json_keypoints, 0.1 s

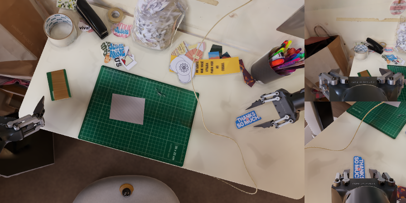R 393 -366 21, -18 46 -87, 93 37 1, 52. L 431 231 157, 82 -9 -56, -13 -99 -3, 102. Camera 303 2 700, 20 -11 -97, -2 -99 11
{"right": {"points": [414.9, -421.9, 125.2, 360.1, -379.7, 20.8, 426.7, -353.1, 21.3]}, "left": {"points": [332.6, 241.2, 224.8, 423.2, 170.3, 155.1, 438.9, 291.0, 159.0]}}

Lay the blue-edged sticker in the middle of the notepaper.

{"right": {"points": [413.6, -420.9, 119.9, 358.8, -378.5, 15.7, 424.6, -352.2, 15.9]}}
